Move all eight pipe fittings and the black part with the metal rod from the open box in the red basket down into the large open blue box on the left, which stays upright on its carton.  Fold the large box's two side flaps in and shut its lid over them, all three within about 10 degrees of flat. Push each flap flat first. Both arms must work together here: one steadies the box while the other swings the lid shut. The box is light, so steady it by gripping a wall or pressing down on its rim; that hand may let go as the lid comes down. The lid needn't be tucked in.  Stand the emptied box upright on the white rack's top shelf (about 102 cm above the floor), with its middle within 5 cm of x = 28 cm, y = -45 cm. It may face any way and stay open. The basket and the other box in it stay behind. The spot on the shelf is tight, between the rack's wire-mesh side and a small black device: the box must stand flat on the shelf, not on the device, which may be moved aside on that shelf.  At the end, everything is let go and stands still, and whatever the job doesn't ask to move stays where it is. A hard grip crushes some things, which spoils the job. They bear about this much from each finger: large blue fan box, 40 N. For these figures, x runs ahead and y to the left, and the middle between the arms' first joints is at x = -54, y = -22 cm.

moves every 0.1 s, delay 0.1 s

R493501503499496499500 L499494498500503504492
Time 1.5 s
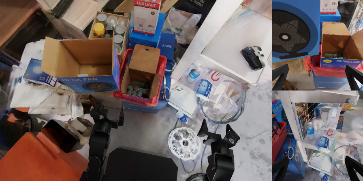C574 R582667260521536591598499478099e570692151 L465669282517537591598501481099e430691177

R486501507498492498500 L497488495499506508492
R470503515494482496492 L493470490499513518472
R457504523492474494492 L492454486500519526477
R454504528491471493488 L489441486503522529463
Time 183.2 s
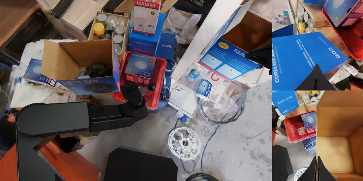C574 R584610310441569542558499582002e606587219 L481659305466557574524582448000e429596257

L499494502
L499496501
L499498501
hold
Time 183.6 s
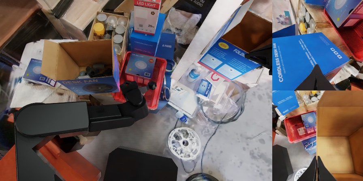C574 R584610310441569542558499582002e606587219 L481657305466557575524582449000e429596257

hold
hold
R500500500500500500540 L497501501
R500500500500500500540 L493503502
R498495499500499501533 L483509505
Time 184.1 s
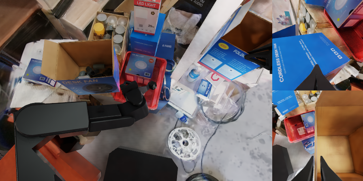C574 R585610310441569542558499581022e606587219 L481657306466557575524582449000e429595257

R498491497500499500512 L473514508499499500500e488497496
R499481495 L470514503498498501500e487496496
R496471492 L474506498499498503500
R488470485503498500500 L482500495
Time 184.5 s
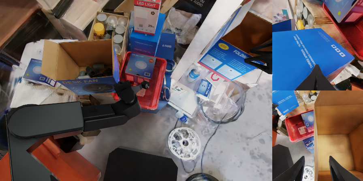C574 R585606309442570541559502580043e608586217 L473661308466557575524582448000e424595255

R482478480503498500500e524489474 L482502491
R472489470502495498510e529493469 L480502492
R466494466501495497510 L478502492
R459512470505497496517 L479503493
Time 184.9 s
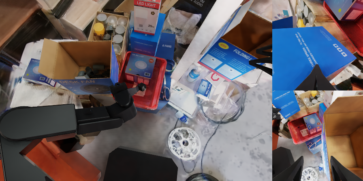C574 R581601303442569544562502578050e616584209 L470661305468558575524582448000e421594254

R462530477507501495513 L480503494
R466552484507503494522 L484504496
R470569492508506492516 L486504498
R469572494508506493523 L492500498
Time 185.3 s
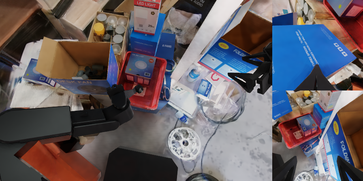C574 R573612300454566559571488569074e623590201 L468660303468558575524582448000e418594253

R469569493509506494516e502545501 L497497497
R476560497506504496515e498542505 L511487496
R480553501504501500508 L525479495
R494533512504500500500 L534469494501506499500
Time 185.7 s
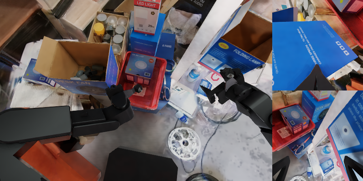C574 R568643302470562572579473556099e624606202 L468657302463557573524582448000e419591253

R500527515 L535465490500511498500
R511519519 L519462485498519498500
R514512518 L509461482498526498500e467463477
R511502519 L494458480498526498500e452463467
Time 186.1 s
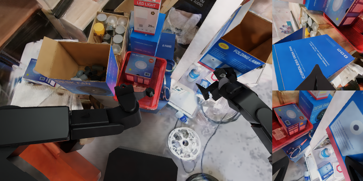C574 R569649308467561572577474558099e621609206 L479643297485560579511580442000e416581249

R513501521 L492459480498527500500
R516499521 L495465481497527499500
R518499521 L496464487498526498500
R517499521 L495476513499513498500
